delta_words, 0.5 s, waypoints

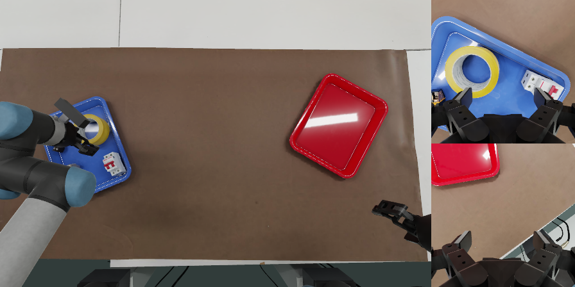R 414 569 -115, 0 100 -2, 76 -1 -65, 85. L -417 739 109, 1 100 1, 76 0 -65, 85. Camera 876, 0 99 13, 100 0 0

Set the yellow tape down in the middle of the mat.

R right 0 L left 9 down 37 away 20 tipaway 0
